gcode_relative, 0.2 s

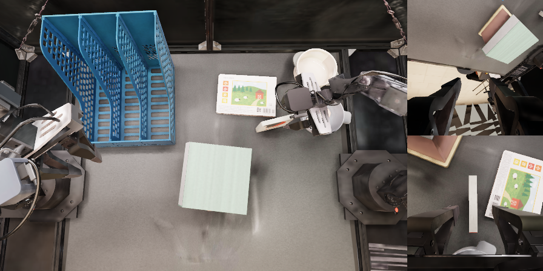R 181 -199 110, -11 53 -84, 97 23 1, 47. L 40 214 331, -40 -43 -81, 49 -85 21, 40. Camera 15 -5 788, 17 3 -99, 0 -100 -3

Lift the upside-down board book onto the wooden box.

T1 G91 G1 X-1.2 Y8.2 Z-13.9 A0.0 B-0.1 C0.2 S46.0
T2 G91 G1 X0.0 Y0.0 Z0.0 A0.0 B0.0 C0.0 S39.7
